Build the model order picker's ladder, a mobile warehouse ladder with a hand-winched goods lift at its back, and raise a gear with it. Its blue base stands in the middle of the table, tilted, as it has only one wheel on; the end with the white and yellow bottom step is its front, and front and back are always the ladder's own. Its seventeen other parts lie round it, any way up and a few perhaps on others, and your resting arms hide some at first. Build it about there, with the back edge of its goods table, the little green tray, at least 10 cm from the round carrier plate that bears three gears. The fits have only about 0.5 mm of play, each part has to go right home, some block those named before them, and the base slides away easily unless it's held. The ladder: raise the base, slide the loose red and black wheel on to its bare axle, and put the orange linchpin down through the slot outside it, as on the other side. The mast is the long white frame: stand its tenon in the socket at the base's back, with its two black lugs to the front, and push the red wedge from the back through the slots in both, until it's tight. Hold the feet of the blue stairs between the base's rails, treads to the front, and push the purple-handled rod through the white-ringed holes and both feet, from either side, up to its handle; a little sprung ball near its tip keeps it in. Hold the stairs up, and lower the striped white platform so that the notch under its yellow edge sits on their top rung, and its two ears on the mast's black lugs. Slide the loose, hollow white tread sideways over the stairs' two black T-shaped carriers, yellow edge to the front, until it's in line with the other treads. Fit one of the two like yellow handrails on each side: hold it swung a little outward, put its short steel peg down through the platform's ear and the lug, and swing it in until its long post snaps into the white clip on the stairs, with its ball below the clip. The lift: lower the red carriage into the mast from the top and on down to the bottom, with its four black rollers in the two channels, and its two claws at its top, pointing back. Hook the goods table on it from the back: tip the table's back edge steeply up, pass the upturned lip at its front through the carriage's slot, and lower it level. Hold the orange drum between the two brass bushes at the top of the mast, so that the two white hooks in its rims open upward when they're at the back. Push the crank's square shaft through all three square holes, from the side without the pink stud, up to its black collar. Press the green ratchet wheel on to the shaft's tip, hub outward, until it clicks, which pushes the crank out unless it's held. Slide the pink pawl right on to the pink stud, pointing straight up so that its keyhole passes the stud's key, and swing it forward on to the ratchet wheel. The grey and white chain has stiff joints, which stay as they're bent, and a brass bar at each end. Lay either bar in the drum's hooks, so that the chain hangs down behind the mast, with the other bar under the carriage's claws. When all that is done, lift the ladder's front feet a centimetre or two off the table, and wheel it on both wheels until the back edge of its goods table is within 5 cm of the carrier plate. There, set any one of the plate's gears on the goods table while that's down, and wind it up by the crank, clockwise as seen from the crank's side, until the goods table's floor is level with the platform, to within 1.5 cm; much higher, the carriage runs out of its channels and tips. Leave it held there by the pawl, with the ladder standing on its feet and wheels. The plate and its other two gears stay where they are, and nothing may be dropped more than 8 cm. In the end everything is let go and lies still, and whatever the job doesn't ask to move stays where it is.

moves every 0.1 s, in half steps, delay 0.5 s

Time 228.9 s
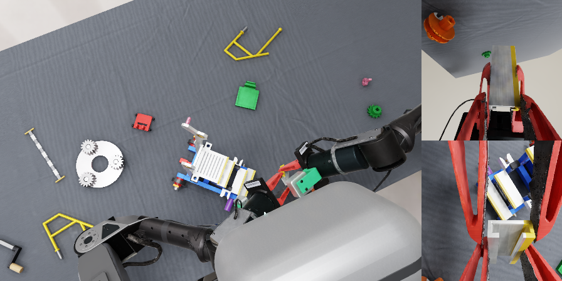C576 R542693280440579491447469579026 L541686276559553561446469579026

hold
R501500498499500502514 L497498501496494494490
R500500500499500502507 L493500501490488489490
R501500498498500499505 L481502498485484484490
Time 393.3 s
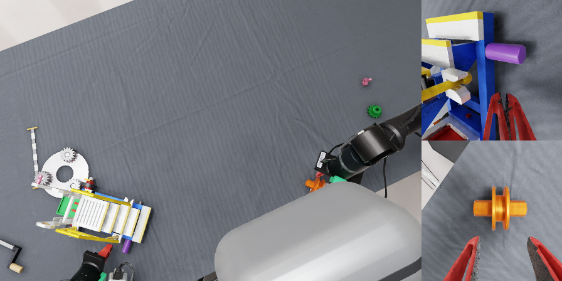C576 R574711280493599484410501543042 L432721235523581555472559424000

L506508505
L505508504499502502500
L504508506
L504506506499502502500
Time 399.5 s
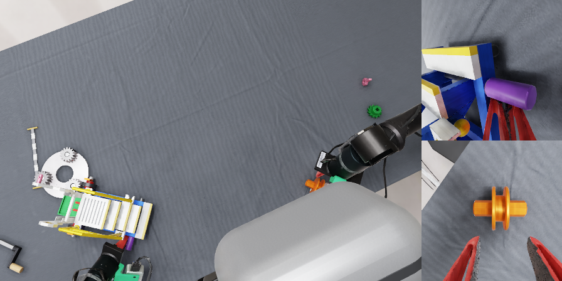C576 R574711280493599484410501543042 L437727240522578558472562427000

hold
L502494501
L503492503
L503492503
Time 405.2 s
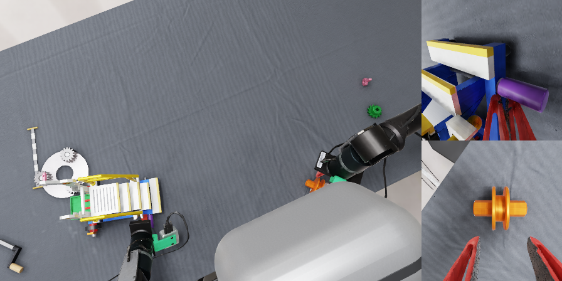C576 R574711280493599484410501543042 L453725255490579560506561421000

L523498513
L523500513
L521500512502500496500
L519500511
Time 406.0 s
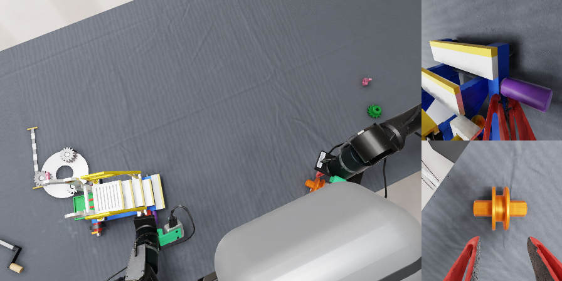C576 R574711280493599484410501543042 L455724257488579561510562422000

L519500511
L519500511502500496500
L517500510
L517498512502500496500
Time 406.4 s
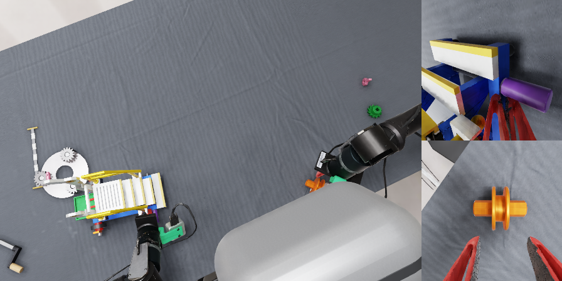C576 R574711280493599484410501543042 L456724258487579560511562422000

L517498512
L517498510
L516498509
L515500507
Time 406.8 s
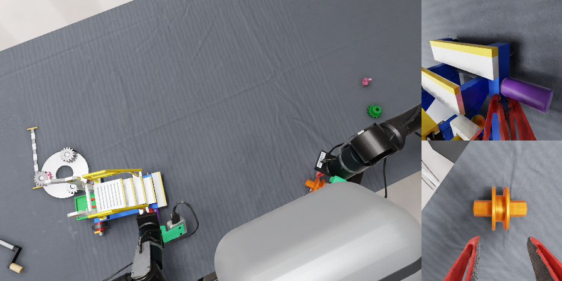C576 R574711280493599484410501543042 L456724259486579560512562422000

L513500506
L513500506
L513500506
L509498504
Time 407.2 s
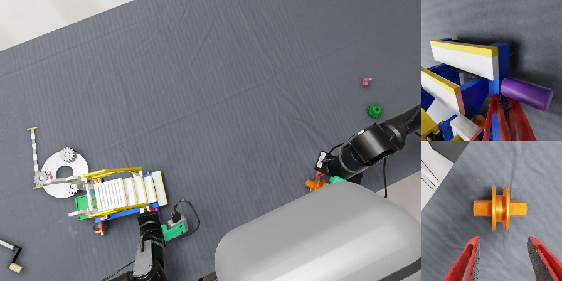C576 R574711280493599484410501543042 L457724259485579560513562422000

L508500502
L504500500
hold
hold
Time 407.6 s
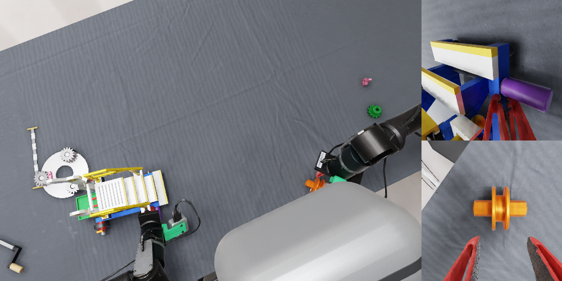C576 R574711280493599484410501543042 L457724260486578561513562423000

hold
R494500499498504504500 L501498487
R487500499496506505500 L500494476
R484500501495508506500 L500492467
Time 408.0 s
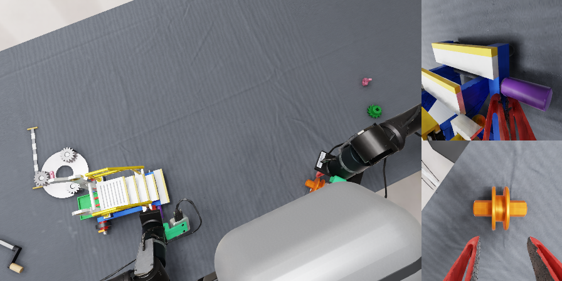C576 R574711280493599484410501543042 L458724260487578561513562423000

R483500503495510506500 L496498461
R488500503496510505500 L486500463497496503500
R483500503496508505500 L478502466496496505500
R474498504495508506500 L477500469495496506500
R468498503495508506500 L476500471496496505500
R465498504495508506500 L478500472496496505500
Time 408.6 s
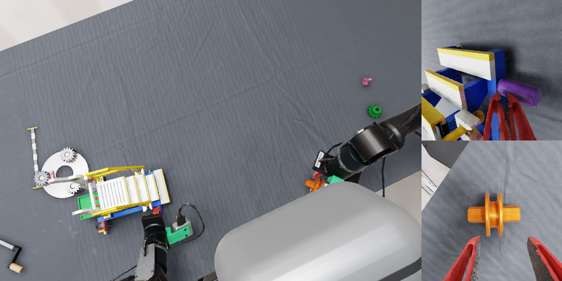C576 R571711279489598481411498546042 L462722257491577563513563424000

R466498502495508506500 L476500471497496507500
R465498504497508507500 L478498472498496505500
R466498502497506507500 L476500471496498505500
R472498503498504505500 L476502476496498505500
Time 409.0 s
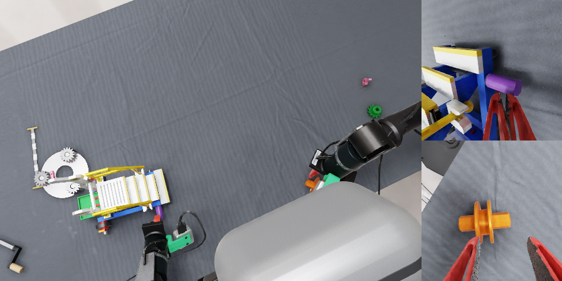C576 R567711279484596479414497552042 L462721253491578562514562423000

R472498505498506504513 L472502479495498506500
R467498505498506505513 L471500478495498506500
R463498503497506507507 L467498476495498506500
R465498504496506505500 L464498477495498506500
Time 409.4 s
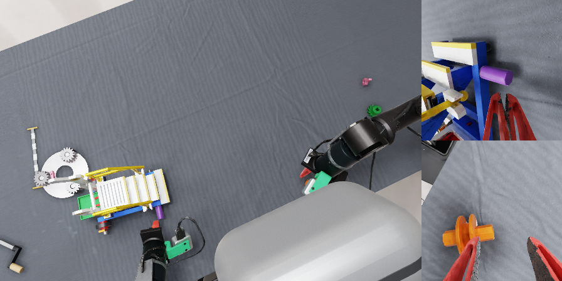C576 R561711279479595476417496556042 L461720249492578561514562423000

R465496504498506505500 L464498477496498505500
R463496503497506507500 L463498479498498505500
R465498504497506507500 L462498476497498507500
R464498506498508505500 L464498477495498506500
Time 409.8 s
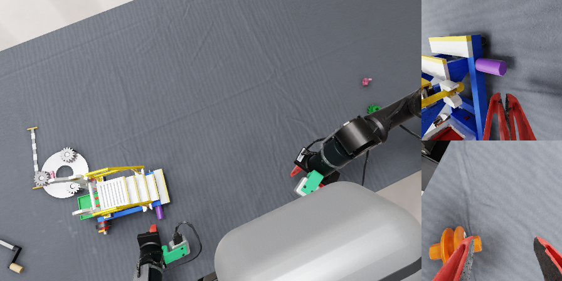C576 R556711279475593475420495560054 L459719247492579561513561422000

R476498504 L471500482495496506500
R474498504498502505514 L465500486495498506500
R472498505498506505514 L461498484495500506500
R465498504498506505508 L448496483494498508500
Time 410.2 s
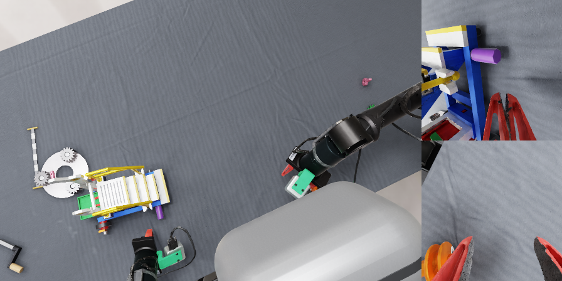C576 R550711279470592473423494563054 L457718244493580560512560421000

R464496501498506505500 L446496484494498508500
R463496503497506507500 L447494487497498507500
R465496504497506507500 L445494486497498507500
R465498504498506505500 L444496483494498508500
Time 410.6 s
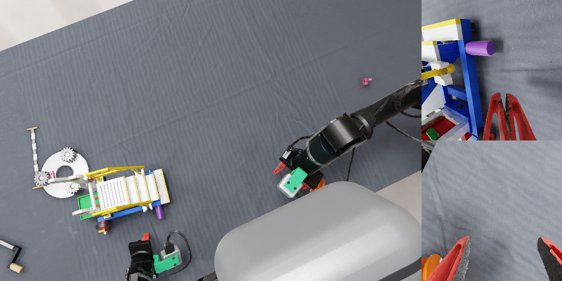C576 R545711279467590472426493567066 L455718242495581558512558420000

R465498504498506505500 L444496483494498508500
R475498502 L454498490496496509500
R477498503498504504510 L451498491496496509514
R472498503498504505510 L451498493495498506508
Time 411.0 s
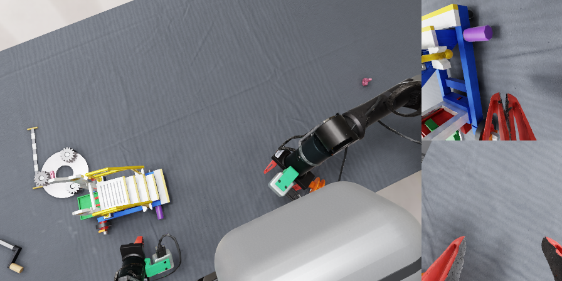C576 R539710279462588471429493570067 L451717240497582557511557418000

R466498502497506507506 L443494494494498508505
R464500501496506505500 L439492494494498508500
R464500501496506505500 L441492495495500506500
R464498501496506505500 L439494494494498508500
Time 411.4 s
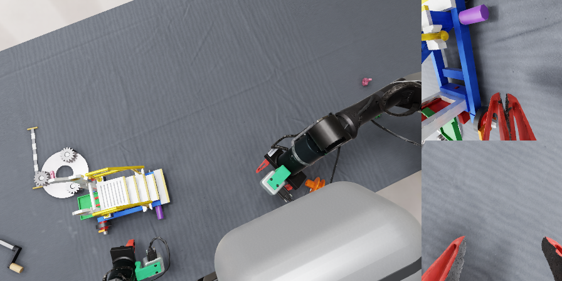C576 R534710279459587471431492572071 L446716238498584555509555417004

R467498500498506505500 L438494491494496508500
R467500500497506507500 L442492493495498506500
R465500499495506506511 L441492495495498506510
R467502500496506505511 L442492498497498507510
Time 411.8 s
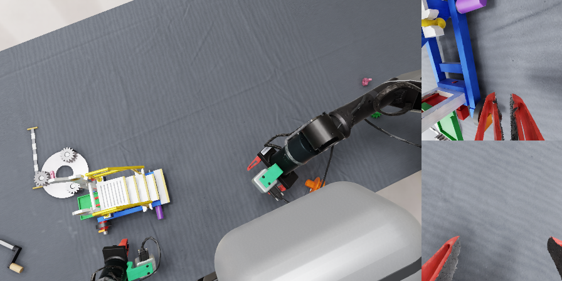C576 R528710279455584470435492575077 L441715238500585552507552415008

R466500498496506505506 L443492500497498507506
R467500496496506505500 L444494498494498508500
R466500498495506506500 L444492498495498506500
R468500498495506506500 L445492499495498506500
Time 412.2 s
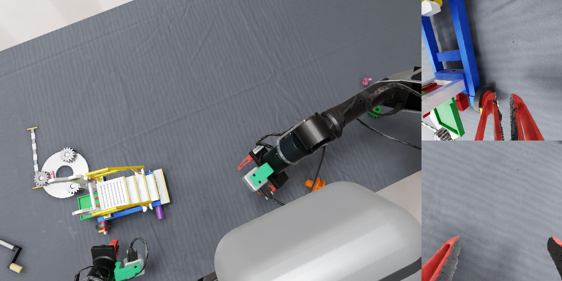C576 R522710279450582470439491578082 L435714237501587549506549413012

R468502498496506505500 L444492498493498506500
R468500498496506505500 L445492499493498506500
R477500498 L456494500498496505500
R478500499498502504500 L458494501498498505509
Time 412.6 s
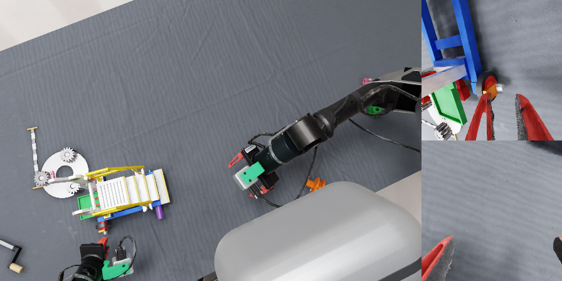C576 R516709279446579470442491581087 L429713238502588547503547412018

R474502499498506505500 L456496500493500506509
R468502498496506505500 L448494503493498506505
R467502496496506505500 L450492503494500504500
R466500498495506506500 L450492503494500504500
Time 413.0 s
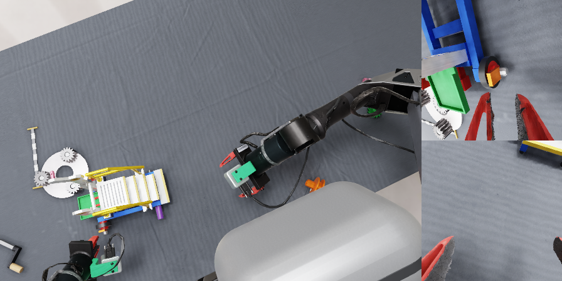C576 R510709279443577470445492583087 L423712239503589545503545411018

R467500496495504506500 L449492505496498505500
R468502498496506505500 L452494504494498504500
R466502498496506505500 L454494503494500504500
R478502496 L464496501496500505500
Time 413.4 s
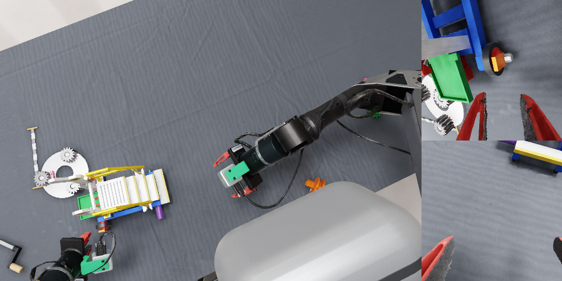C576 R505710279439574471449492586087 L418712240504591541500541409026

R479502497497504503500 L464496501494498504514
R472500498496506505500 L462496502492500503514
R468502498496506505500 L457494507493500506508
R467502496496506505500 L456494509494500504500
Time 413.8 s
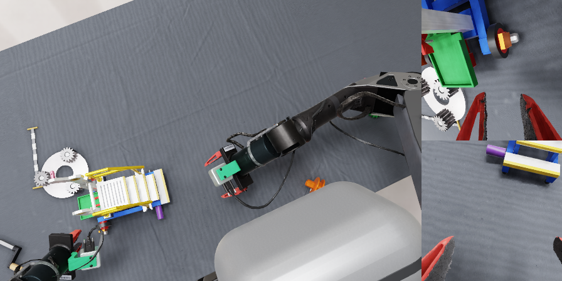C576 R499710279436571471453493588087 L412711242506592539499539408026

R467502496496506505500 L459494508492502503500
R467502496495504506500 L457494507492500503500
R467502496495504506500 L459492508492500503500
R468502498496506505500 L459492508492502503500
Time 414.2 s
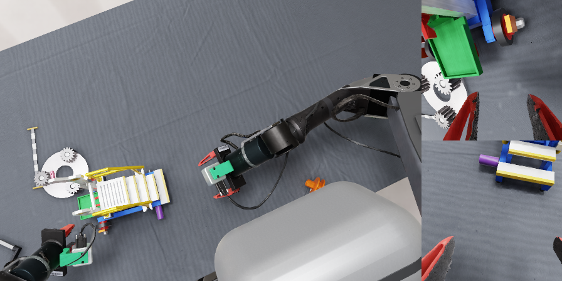C576 R494710279433569472456494590087 L408710244506593537497537407040

R479500497 L468494503
R479502497498504504500 L472496505495500502514
R472504498496506505500 L467496505493500501514
R467504496496504505500 L462496511492500503508
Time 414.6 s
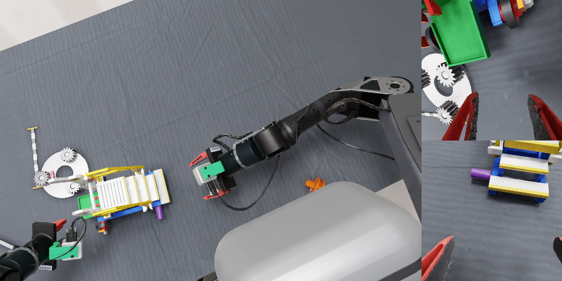C576 R488710278429565473460495592087 L403709246507594533495533406040

R468504494496504505500 L464494512492502503500
R468504494496506505500 L467494514491504500500
R468504494496506505500 L466494513491502500500
R467502496496504505500 L466494513492502503500
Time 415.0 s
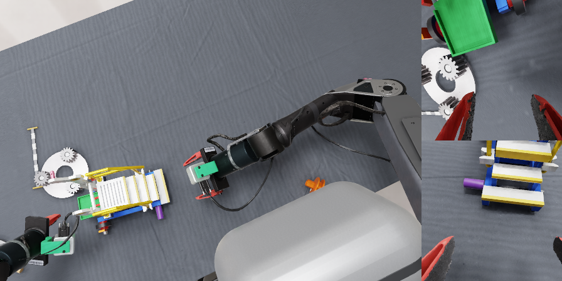C576 R484711278427563474464496593087 L399708249509595530493531405052

R467502496496504505500 L466494511492502503500
R479502497 L474494504493500501500
R481504493498502504500 L477496507493500501506
R478508496 L475498511491504500506
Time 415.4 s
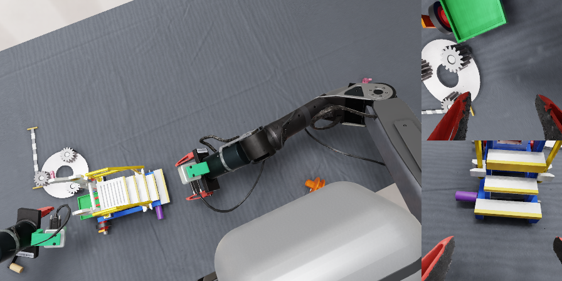C576 R478711278424560475467497594087 L394708253510596526490527404054

R474510495497504503500 L473498516489504499500
R470508493 L475496517489504499500
R470508493498504504500 L474494519491504500500
R470508493 L474496519491504500500
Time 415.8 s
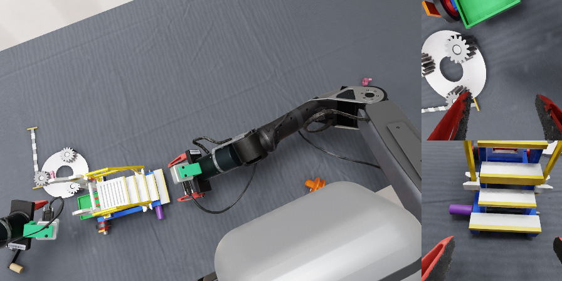C576 R473712277422558476469498595087 L391707256511597523488524404056

R473508492497502503500 L475496517490504502500
R482504496 L483496508493502501500
R492502498 L487498509491502500500
L483502512487504499500
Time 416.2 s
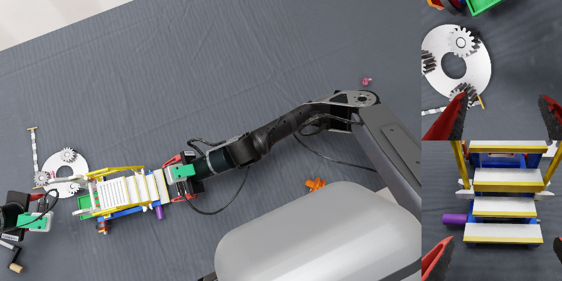C576 R468713277420556478472499596087 L387707260513598517485519403059

L486504520487506499500
L489502524489506499500
L489502519489506499500
L494506513489504499500
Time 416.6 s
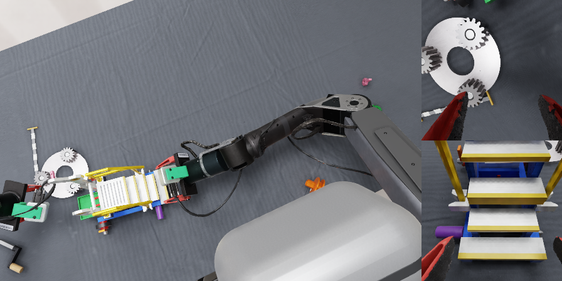C576 R465714276419555478473500596087 L385707264513598513482515403059

L498510510489504499500
L499512506489504499500
L499512502491502500500
L498512499492502498500
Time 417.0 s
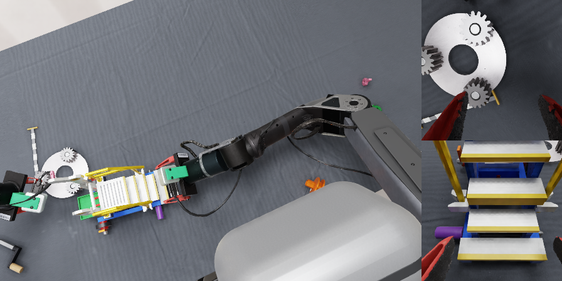C576 R465714276419555477473500596087 L384708269515599506477509403059

L496512494490502498500
L496514489492502498500
L499514488494502499500
L496514485494500499500
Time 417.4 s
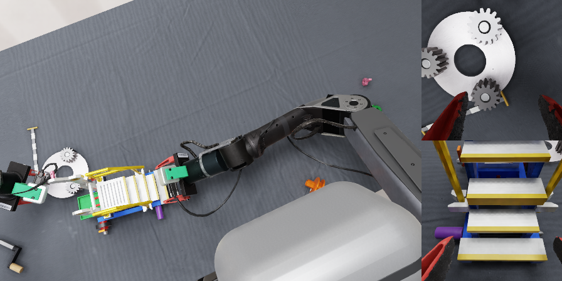C576 R465715276419555477473500596087 L385709274515599502474506404059

L493514486493498501500
L494514484495498502500
L494512484
L492510483
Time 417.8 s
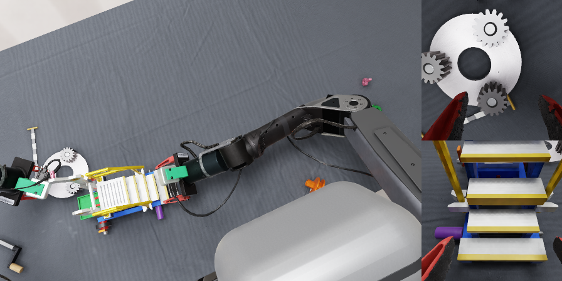C576 R465715276419555477473500596087 L385711275516599499472504404059

L492508483494500499500
L492508483494500499500
L491508485
L492508483
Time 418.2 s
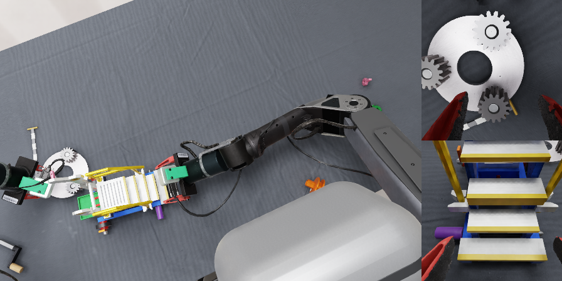C576 R465715276419555477473500596087 L386713276516599498472503404059

L492508483
L492508483
L492508483
L492508483
